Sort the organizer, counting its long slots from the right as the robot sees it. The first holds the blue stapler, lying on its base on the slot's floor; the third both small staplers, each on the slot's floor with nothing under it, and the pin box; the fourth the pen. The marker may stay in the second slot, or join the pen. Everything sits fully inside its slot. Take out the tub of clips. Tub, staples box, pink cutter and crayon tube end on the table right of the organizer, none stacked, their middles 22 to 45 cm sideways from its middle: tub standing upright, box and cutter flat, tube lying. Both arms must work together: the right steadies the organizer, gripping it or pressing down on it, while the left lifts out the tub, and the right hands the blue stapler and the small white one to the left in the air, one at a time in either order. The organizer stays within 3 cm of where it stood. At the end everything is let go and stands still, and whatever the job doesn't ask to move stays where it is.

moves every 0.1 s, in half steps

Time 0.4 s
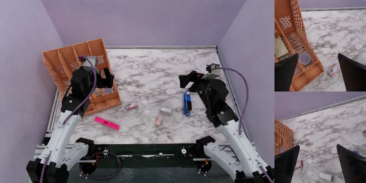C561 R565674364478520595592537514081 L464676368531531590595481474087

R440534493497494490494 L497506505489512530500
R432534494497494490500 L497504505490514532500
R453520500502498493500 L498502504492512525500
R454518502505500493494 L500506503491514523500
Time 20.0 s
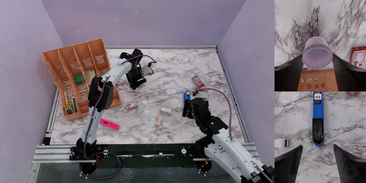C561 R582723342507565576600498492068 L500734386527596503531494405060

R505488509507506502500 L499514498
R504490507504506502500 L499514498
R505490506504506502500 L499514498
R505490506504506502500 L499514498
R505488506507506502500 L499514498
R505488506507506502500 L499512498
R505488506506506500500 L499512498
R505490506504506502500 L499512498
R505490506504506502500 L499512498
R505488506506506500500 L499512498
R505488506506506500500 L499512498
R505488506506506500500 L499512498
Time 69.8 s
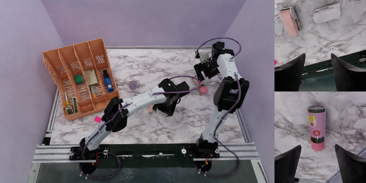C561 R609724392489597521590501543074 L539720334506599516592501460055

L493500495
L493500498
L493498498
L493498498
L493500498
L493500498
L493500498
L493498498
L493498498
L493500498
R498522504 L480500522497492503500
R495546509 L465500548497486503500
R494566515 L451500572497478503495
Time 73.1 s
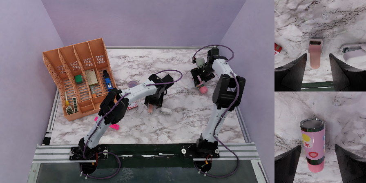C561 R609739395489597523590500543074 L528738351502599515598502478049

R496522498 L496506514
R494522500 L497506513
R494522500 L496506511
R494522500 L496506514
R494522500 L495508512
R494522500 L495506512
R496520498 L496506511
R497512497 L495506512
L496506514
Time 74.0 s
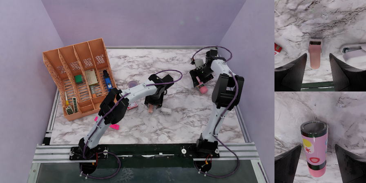C561 R608742395488597521590502543074 L528738351502599515598502478049

L496506514
L496506511
L496506511
L495506512
L496506514
L495506512
L495506512
L495506512
L496506514
L496506511
L498506510
L498506510
L498506510
L496506508
L498504510
L498504510
L496504508
L496504508
L496504508
L496504508
L496504508
L498504507
L498504507
L497504505
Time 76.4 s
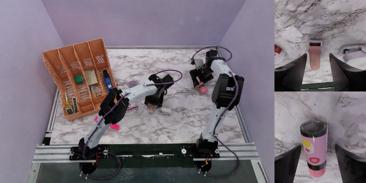C561 R608742395489597521590501543074 L528738351502599515598501478049

L497502505
L497500505
L497500505
R500498500502500499460 L498500504500500500460
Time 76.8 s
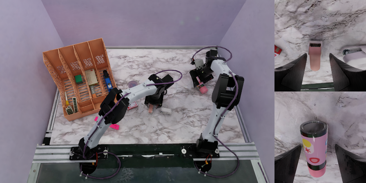C561 R608742394489597521590501543069 L528739352502599515598501478043

R500498500502500499460 L498500504500500500460
R501498502502500499460 L498500501500500500463
R500496503502500499460 L500500500500500500474
R500496503502500499460 L500500500500500500475
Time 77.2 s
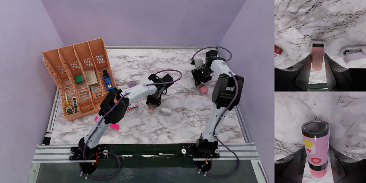C561 R608742394489597521591502542045 L528739352502599515598501478026

R500496503502500499460 L500500500500500500475
R500496503
R500496503
R500496503
R500496503
R500496503
R500496503
R500464503 L500468500
R498432501 L498436501
R466414500 L470412504503500497490
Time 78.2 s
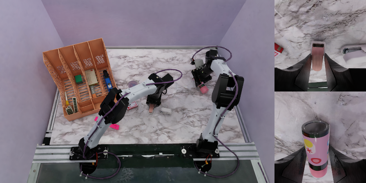C561 R608740394490597520591501542045 L528736352502599515598501478026

R433398501 L441396508508498494490
R405416499 L409410503510498494490
R394440495500498503490 L396408504515496490490
R400464493 L407412510523496484490
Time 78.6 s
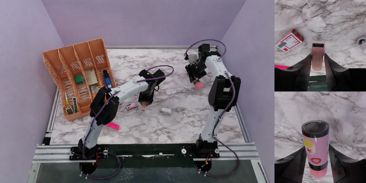C561 R594731395489597521589500545045 L514729352501599515598502481026

R435478492 L443430516523498484490
R441478495 L449442520526498484490
R436474499500504500490 L447450524525498487490
R422472500 L426450521525496487490
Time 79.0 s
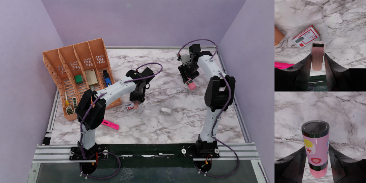C561 R583730393490598519589500545045 L503725352504598521599499483026

R432472503 L444446521525496487490
R426474502 L442440528528494487490
R429478502 L441442526529494488490
R420480502 L429448521528492490490
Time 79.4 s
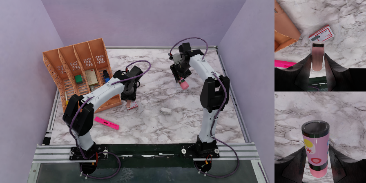C561 R571727393489597521589500546045 L492722354506596528599497488026

R437486503 L442452518525494492490
R430496501 L437448524528490492490
R429506497494504500490 L437450524529490494490
R421508499493506498490 L424452522529488494490
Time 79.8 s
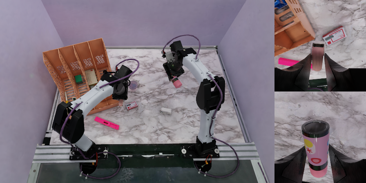C561 R559723394488596524589499546045 L481718355506594535600496493026

R436512499493504498490 L437452521526490494490
R432512497492506499490 L435450526529488497490
R432514497492506499490 L434452524530488498490
R423510499493508498490 L423454520530484498490
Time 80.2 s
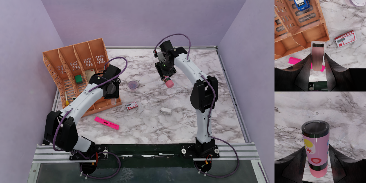C561 R546722393487596524589500546045 L470715356504591542600496500026

R439514499493506498490 L436456520527486498490
R438522495492506496490 L432452525528484500490
R442532494492506496490 L432452525529486504490
R439536499493508495490 L420454523529482504490
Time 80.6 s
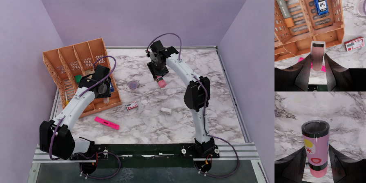C561 R535723393487596524589501545045 L458712358499587549600496509026

R453536497493508495490 L433456520527484504490
R471548496493506495490 L431452524528484505490
R490560498495506497490 L431454524529484507490
R501572504495506497490 L418454524529480510490
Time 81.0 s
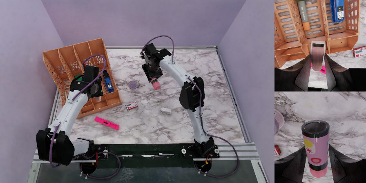C561 R529727391488597523590501544045 L447710359492584554598498519026

R505568506496504495490 L430456522528482508490
R502558512 L430454525527484511490
R500554516 L435456528526486509490
R503556513 L434458527526486509490
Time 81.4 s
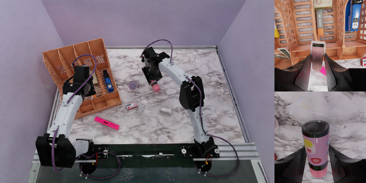C561 R529733391489597522590500543045 L436708360483580557596500528026

R505552512 L438458526526486509490
R505546512 L453464529523492509490
R506544510 L466468531521498506490
R506544508 L470472533519500505490
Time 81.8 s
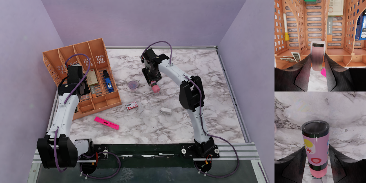C561 R529736392488597523590500543045 L428706362477577559594502533026

R508542506 L477478532517500504490
R508538506 L484482531515502503490
R508538506 L490486532514504501490
R507540505 L489488530513502500490
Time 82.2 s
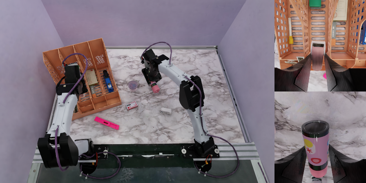C561 R529737392488596524590500543045 L425706363476576560594503534026

R508542504495502497490 L487488532513502500490
R508540504495502497490 L493484529513504500490
R510538502495502497490 L499482527513504500490
R508538501495502497490 L504480523513504500490
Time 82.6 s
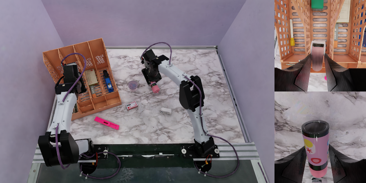C561 R529738392488596524590500543045 L423707364475576560594503535026

R508536501495502497490 L505480522513504500490
R507534502495502497490 L505480522513504500490
R507530505495502497490 L505480522512504498490
R507530505495502497490 L505480522512504498490
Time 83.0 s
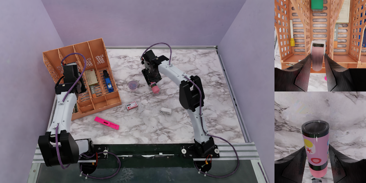C561 R529738392488596524590500543045 L423707364475576561594503534026

R508530504495502497490 L504480520512502498490
R507530505495502497490 L504478520513502500490
R507530505 L504478520513502500490
R505530503 L504478520513502500490
R505530503 L504478520513502500490
R505528503 L504478520513502500490
R507528505 L504478520513502500490
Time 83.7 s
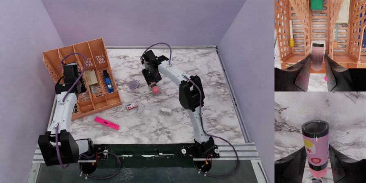C561 R529738392488596523590501543045 L423707365476575561594503534026

R508528504 L504478517513502500490
R507528505 L503482513510502499490
R507528505 L502486509507502499490
R507528505 L501488504
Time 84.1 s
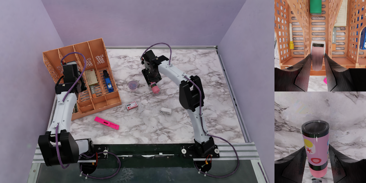C561 R529738392488596523590501543045 L423706367476574563594502534026

R507528505 L503488503
R507528505 L503490503
R505526503 L503490503
R504512505 L501488502
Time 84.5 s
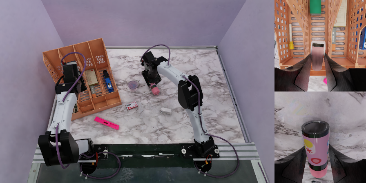C561 R529742391490597521590500543045 L423706367476573563594502534026

R502500506 L501488502
R502498506 L501490502
R502500506 L501490502
R502498506 L501490502
R502498506 L503490503
R502498506 L503490503
R502500506 L501490502
R502500506 L501490502
R502500506 L501490502
R502498506 L503490503
R502498506501500502520 L497500521508500501490
R502498506500500500520 L489510540511500501490
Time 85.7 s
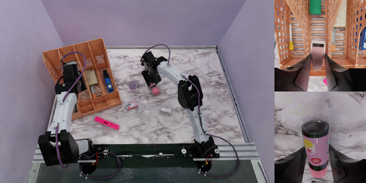C561 R529742392490597521590500543053 L423706368476572565594501534026

R502500506500500500519 L484520558515500503490
R502500506 L482532565514500504490
R506472500 L482532562514500504490
R506444498 L482524559517502504490
